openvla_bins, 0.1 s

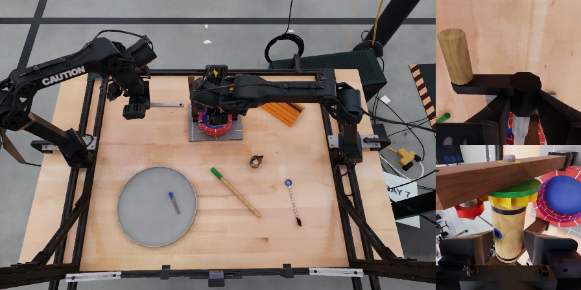R -22 -169 862, -32 -33 89, 3 93 36, 44. L -229 -133 879, 19 39 90, -1 -92 40, 22. Camera 933, 2 -36 -93

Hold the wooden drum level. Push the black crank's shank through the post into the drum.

128 128 128 128 128 128 0 128 128 129 128 128 128 0
